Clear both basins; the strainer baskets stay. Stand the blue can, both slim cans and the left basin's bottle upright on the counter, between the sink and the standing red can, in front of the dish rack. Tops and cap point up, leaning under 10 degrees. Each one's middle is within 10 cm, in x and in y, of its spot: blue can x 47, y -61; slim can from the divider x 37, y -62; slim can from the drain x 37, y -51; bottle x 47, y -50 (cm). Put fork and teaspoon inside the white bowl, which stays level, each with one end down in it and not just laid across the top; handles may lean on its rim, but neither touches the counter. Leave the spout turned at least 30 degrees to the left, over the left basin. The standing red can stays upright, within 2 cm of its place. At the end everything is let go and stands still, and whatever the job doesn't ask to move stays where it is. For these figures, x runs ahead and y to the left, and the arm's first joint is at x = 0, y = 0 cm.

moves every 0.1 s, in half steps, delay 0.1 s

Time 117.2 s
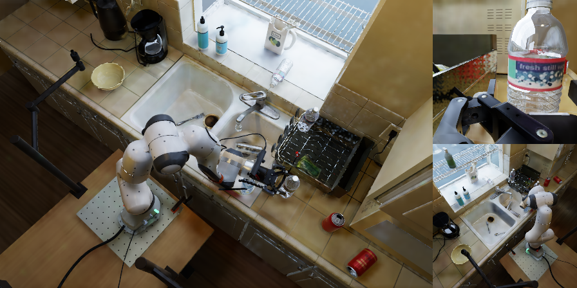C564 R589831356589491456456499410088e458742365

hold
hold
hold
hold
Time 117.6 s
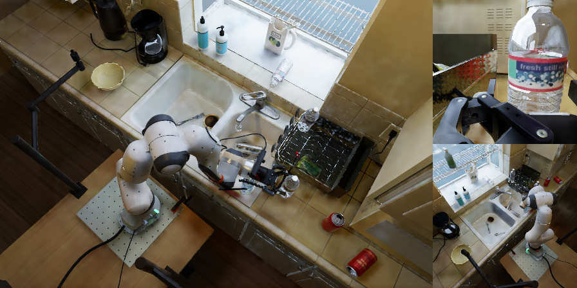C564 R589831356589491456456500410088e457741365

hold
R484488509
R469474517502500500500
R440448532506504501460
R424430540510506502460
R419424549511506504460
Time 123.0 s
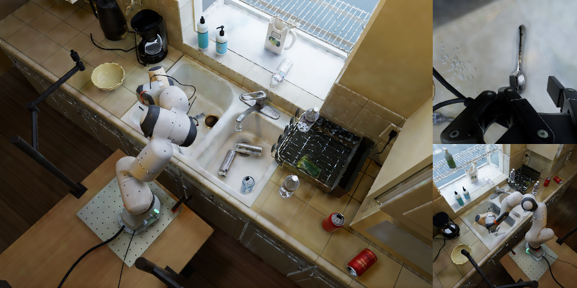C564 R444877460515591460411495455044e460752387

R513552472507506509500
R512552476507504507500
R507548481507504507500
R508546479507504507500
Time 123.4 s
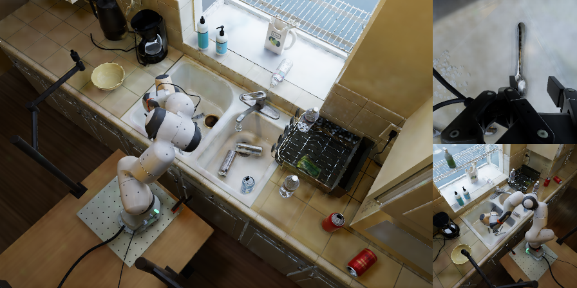C564 R446888454508593464409491459044e465754384

R510548479507504507500
R510550479507504507500
R503552480505504507500
R503550480505504505500
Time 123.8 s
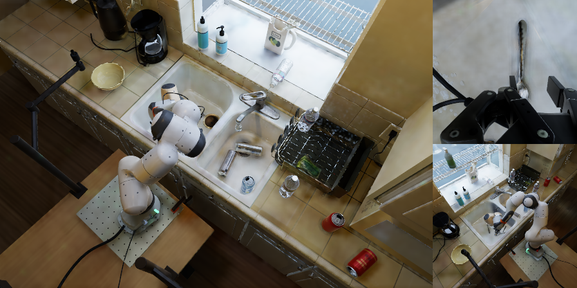C564 R448898450501595468409488461044e469757382

R505548483505502505500
R502544486505502505500
R502532490
R501526492502502502500
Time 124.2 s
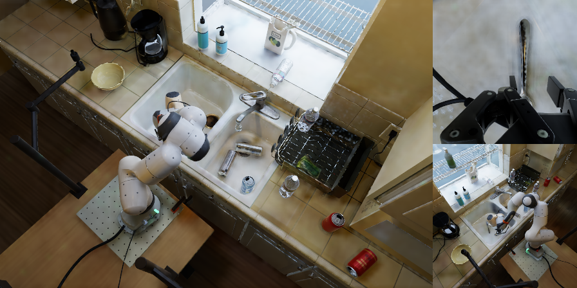C564 R448906446497595470408486463044e473761382

R501522494
R501524496502500500500
R499520496504500501500
R499516496
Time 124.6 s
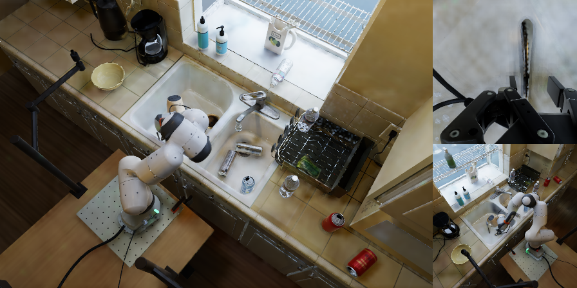C564 R448910445496596471408485463044e475763382

R501510496
R500510498
R500512500
R500518498
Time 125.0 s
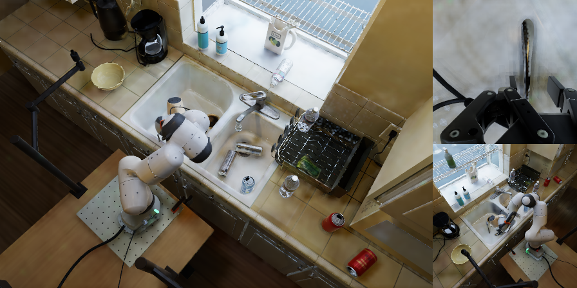C564 R449912444496596472408485463044e476764382

R500514500
R500506502
hold
hold
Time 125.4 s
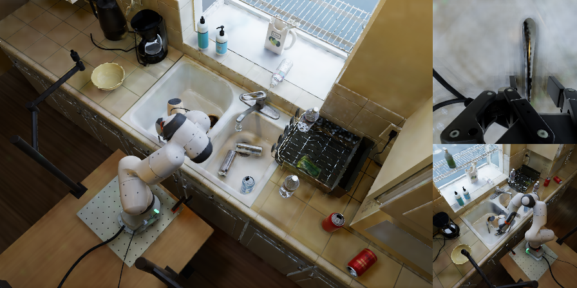C564 R448913444496596472408485463044e476765383

hold
hold
hold
R500500498500502502460
R500500500500502502460
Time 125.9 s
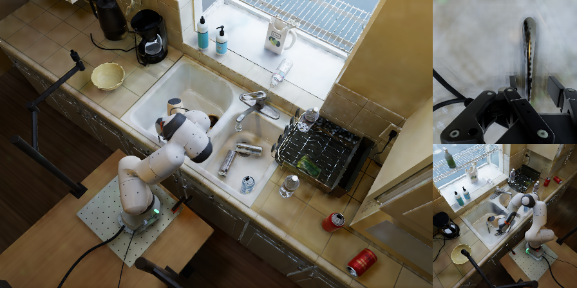C564 R449913444496596472408486463042e476765383

R500500500500500502460
R498500500500500500469
R498500500500500500479
R498500500500500500488
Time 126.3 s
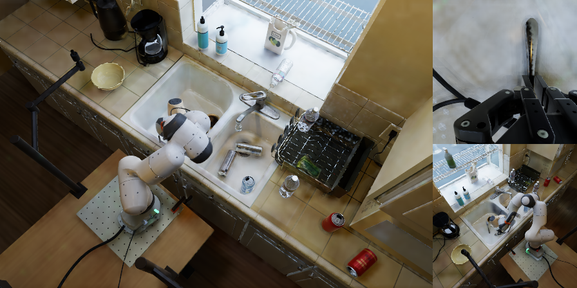C564 R449913444496596472408485464009e476765382

R498500500500500502491
R498500500500500502491
R498500500500500502491
hold
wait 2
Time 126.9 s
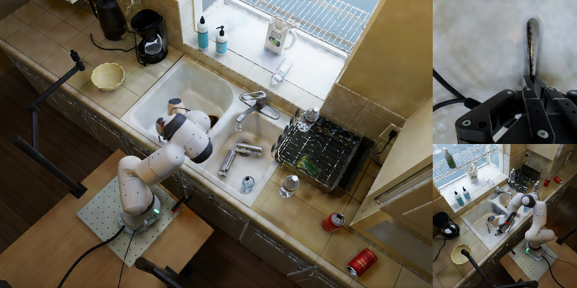C564 R449913444495596472408485464009e476765382

hold
R500484502
R499468506500502498491
R498432512499510496491
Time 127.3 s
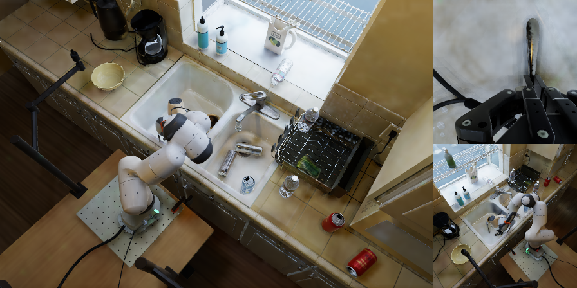C564 R448911445495596472408485464009e475763381

R491408517497518495491
R484394524493522495491
R481398525493526493491
R474404532493530493491
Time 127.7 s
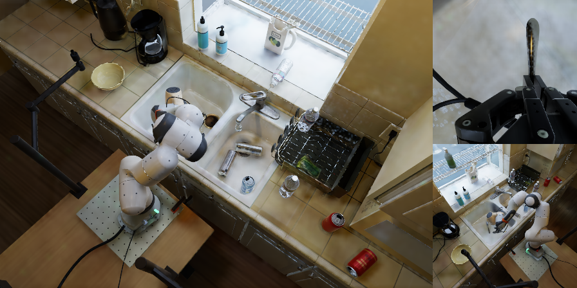C564 R445891450494595470403488480009e468754378

R472406534493530493491
R467408537493532493491
R463410540493532493491
R460414542493532493491
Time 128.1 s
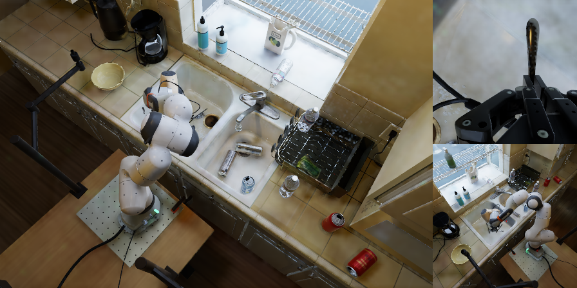C564 R439872458491594468400492504009e460747378

R458418544491534492491
R458420545491534490491
R455422547493532491491
R453424549493532491491
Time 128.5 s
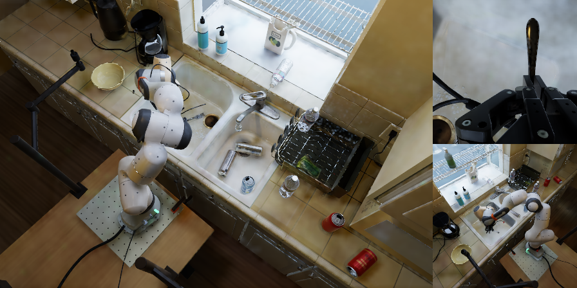C564 R429855468488593466404499529009e453745382

R453426547493534493491
R473458528495520495491
R494488509
R507510497
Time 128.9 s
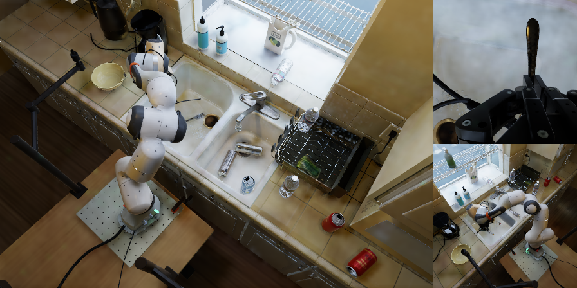C564 R423845474486592464410503543009e449745386

R504504503
hold
hold
hold
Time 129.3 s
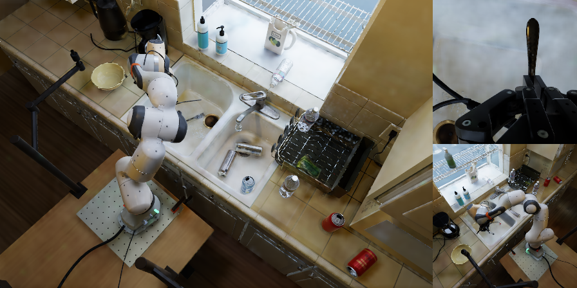C564 R423845474486592464410503543009e450745386

hold
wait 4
R482498511501504504491e499502506
R432486543506516511491e491506519
R366470583511534520491e481512537
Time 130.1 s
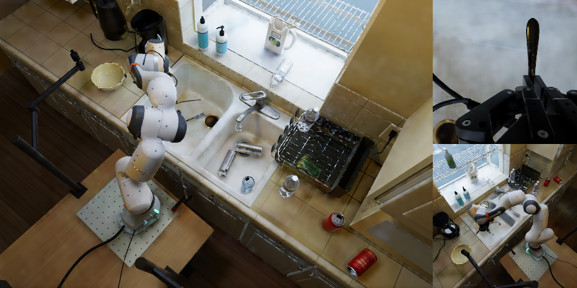C564 R418845478481593467412499548009e448746388

R317450609509546528491e468516553
R298436615506552534491e458518558
R301428610500554536491e454520557
R318428590494548534491e453518549
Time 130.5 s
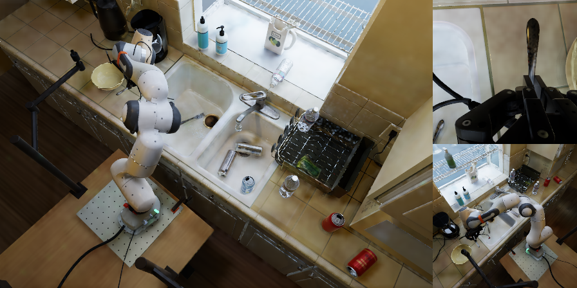C564 R377832501452586485439479576009e441748397

R357440567493538529491e459516540
R416460540495524519491e474510522
R473486516497508508491e492504509
hold
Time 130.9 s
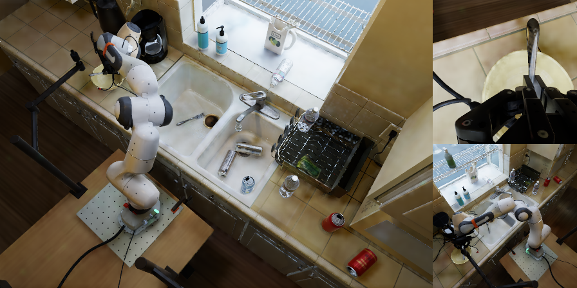C564 R357823510438578492457475587009e435750403

hold
hold
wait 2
R487518506496504499491
R470536509492506499491
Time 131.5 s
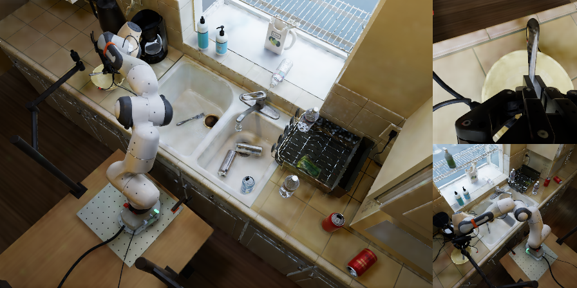C564 R356824510438578491458476587009e434752405

R461550514492506499491
R467550515492506499491
R482546513492506499491
R484550509494506499491
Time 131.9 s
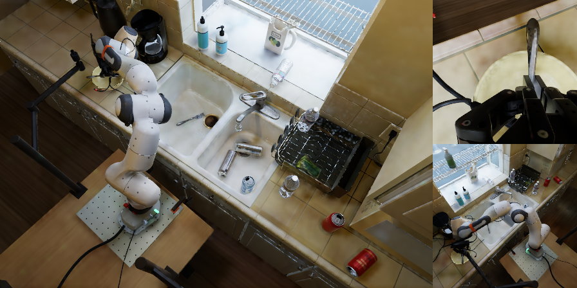C564 R350834512439578489461483590009e433757410

R488542508
R493532503498504500491
R498516500
R500514500
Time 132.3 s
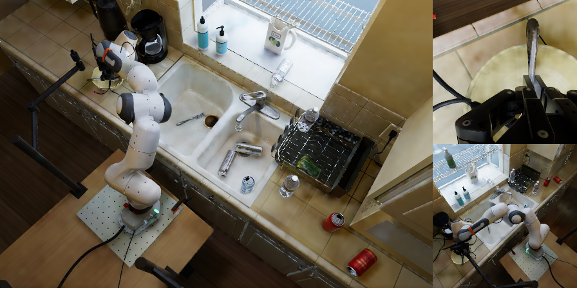C564 R348841513439578489463484592009e432760413

R500512500500500500519
R502510500500500500519
R504506501500500500519
R500502500500500500510
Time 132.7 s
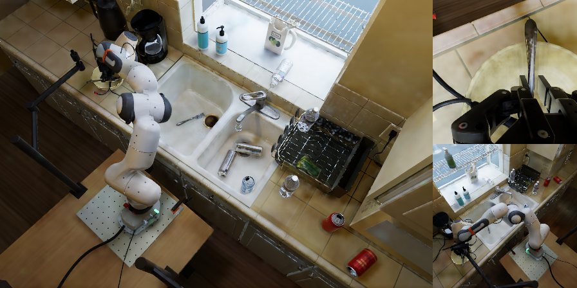C564 R348843513439578488463485592027e432760414

hold
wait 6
R508480501
R516460503
R533424496502500498516
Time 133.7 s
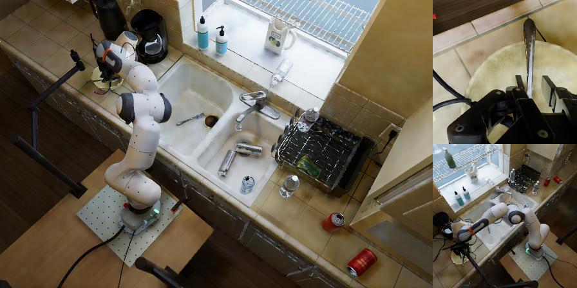C564 R349839514439578489463484592028e432758412

R542404489503500496516
R550398478503502494513
R551406474503502492500
R554414469505502493500
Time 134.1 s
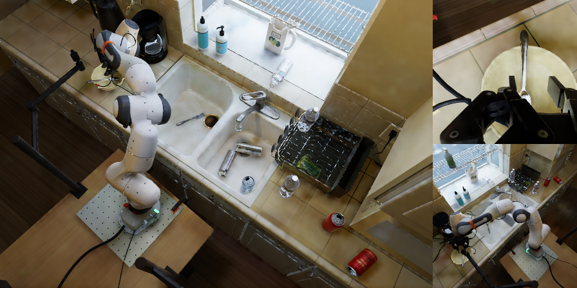C564 R359819511442581492464483592044e432750403

R555414465505500495500
R560414460505500495500
R562416460505502493500
R560420456505502493500
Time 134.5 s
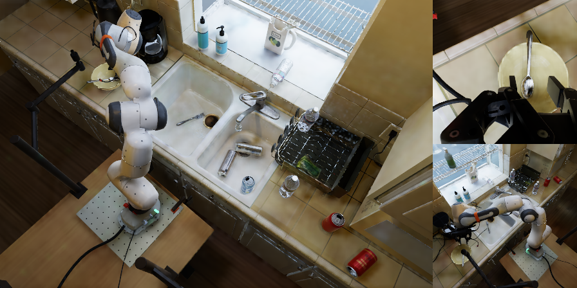C564 R372801505447585497464481591044e430740390

R559422451505500493500
R536458470
R510490490
R491512503
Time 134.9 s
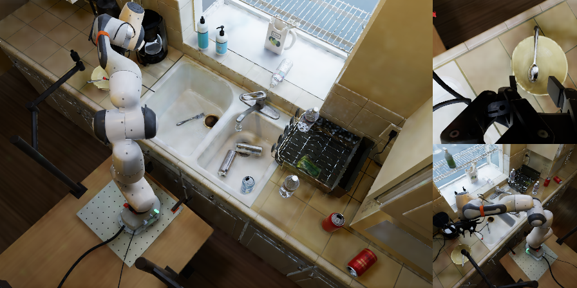C564 R380790498450587499464480591044e425735380

R499506504
hold
hold
hold
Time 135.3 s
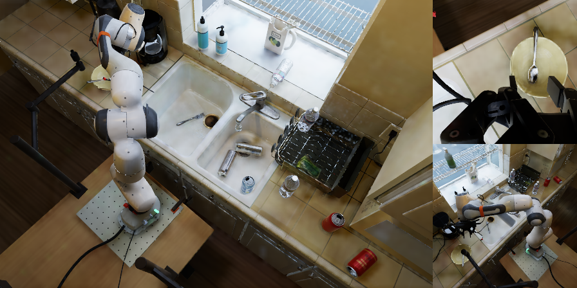C564 R380791499450586499464480591044e427736382

hold
R519512507e508502503
R570548528501504496500e529512519
R639602554501508494500e562528539
R695660568501510492500e592548556
R724708557498506489500e607568565
